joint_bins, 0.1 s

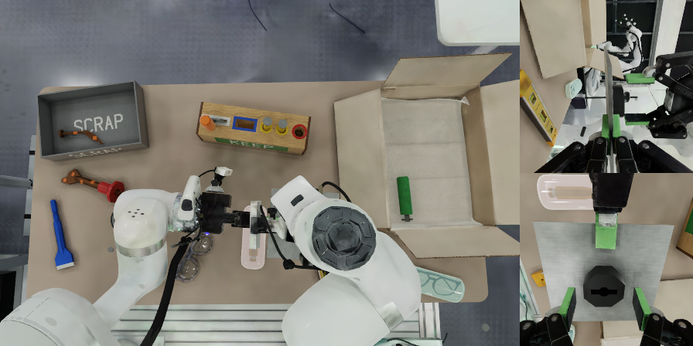R joints 32 -6 5 -117 0 111 -47, 418 -88 191, 0 2 -100, 100 -7 0, 68. L joints -20 10 -3 -134 -105 100 58, 422 -27 161, -8 -100 1, 1 1 100, 5. Camera 445 -2 904, 11 1 -99, 1 -100 -1

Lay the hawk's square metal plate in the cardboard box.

128 129 128 127 128 130 128 198 128 128 128 128 128 128 128 1
